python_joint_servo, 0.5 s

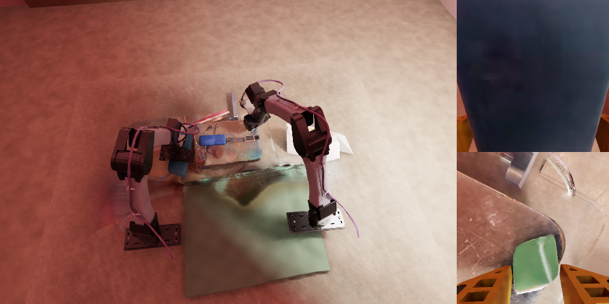R joints 21 128 98 -45 -2 -7, 451 -130 18, 23 12 -97, 48 -88 0, 36. L joints -13 119 64 -30 0 -2, 346 227 -62, 7 -2 -100, -19 -98 0, 93. Camera -161 27 948, 46 -3 -89, -9 -100 -2
right.servo_j([0.372, 2.243, 1.707, -0.781, -0.031, -0.130])
right.gripper.move(0.036)
left.servo_j([-0.234, 2.085, 1.116, -0.522, 0.003, -0.043])
left.gripper.move(0.093)

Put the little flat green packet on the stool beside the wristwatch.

right.servo_j([0.368, 2.241, 1.691, -0.765, -0.035, -0.132])
right.gripper.move(0.053)
left.servo_j([-0.234, 2.085, 1.116, -0.522, 0.003, -0.047])
left.gripper.move(0.060)
